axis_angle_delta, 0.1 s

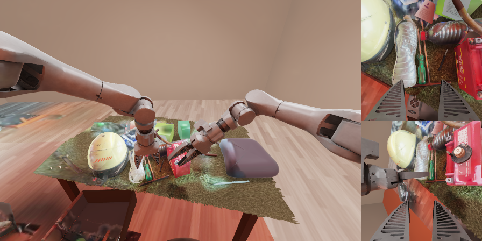R 349 40 186, -10 75 -66, 25 -62 -74, 60. L 403 181 107, 16 10 -98, 27 -96 -5, 88. Base. Camera -114 25 660, 86 -1 -50, -1 -100 0

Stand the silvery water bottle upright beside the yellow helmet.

right position: 0.0 0.0 0.0; gripper: 6.0
left position: 0.5 0.9 0.8; rotation: -0.68 0.72 0.11 1.2; gripper: 9.1
